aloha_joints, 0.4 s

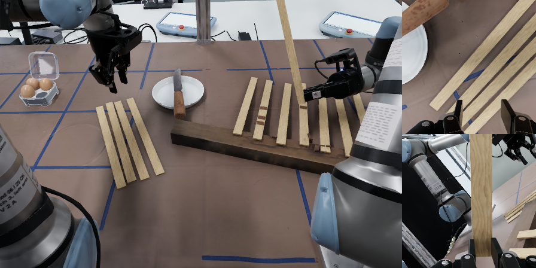R joints 64 -51 95 -40 -54 -145, 424 -262 150, -46 89 6, 68 40 -61, 23. L joints -90 -95 -113 -61 90 115, 490 244 151, 0 0 -100, -91 41 0, 46. Camera -149 -14 601, 70 3 -71, 2 -100 -3
[-1.564, -1.658, -1.968, -1.071, 1.572, 2.004, 0.52, 1.112, -0.899, 1.650, -0.695, -0.946, -2.528, 0.26]

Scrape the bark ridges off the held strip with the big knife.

[-1.563, -1.656, -1.968, -1.074, 1.569, 2.004, 0.53, 1.119, -0.987, 1.711, -0.850, -0.925, -2.402, 0.00]
